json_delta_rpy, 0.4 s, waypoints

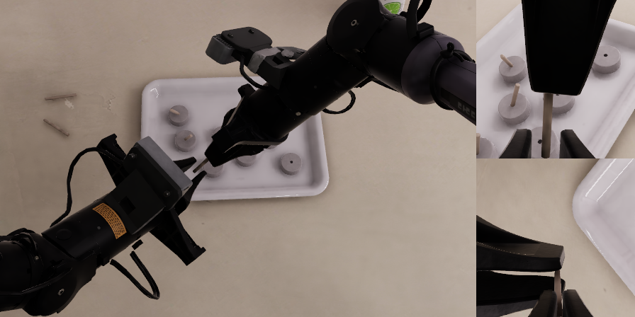R 276 18 131, -24 64 -73, 63 -47 -62, 2. L 259 51 106, 68 -54 -50, -71 -66 -25, 16. Camera 6 -1 696, 42 -1 -91, 4 -100 3

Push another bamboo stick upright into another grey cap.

{"right": {"position": {"x": 6.1, "y": -24.8, "z": -10.0}, "rotation": {"roll": -9.6, "pitch": -4.7, "yaw": -2.4}, "grip": 0.00}, "left": {"position": {"x": 8.9, "y": 25.4, "z": 0.0}, "rotation": {"roll": -2.9, "pitch": 8.9, "yaw": 7.4}, "grip": 0.17}}
